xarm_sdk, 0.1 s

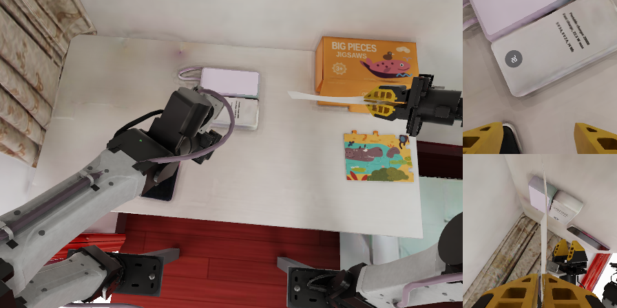R 361 -250 180, 30 81 -50, -84 -3 -54, 2. L 313 78 81, 51 -16 -84, -45 -89 -10, 52. Camera 97 -7 698, 26 2 -97, 8 -100 0
right.set_servo_cartesian([361.0, -249.8, 180.0, -132.9, 42.3, -52.4])
right.set_gripper_position(15)
left.set_servo_cartesian([312.7, 78.5, 80.6, -173.0, -32.0, -30.8])
left.set_gripper_position(470)

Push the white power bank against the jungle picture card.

right.set_servo_cartesian([330.2, -273.1, 171.8, -132.3, 40.7, -52.1])
right.set_gripper_position(5)
left.set_servo_cartesian([317.4, 75.1, 79.7, -173.7, -28.3, -39.5])
left.set_gripper_position(414)
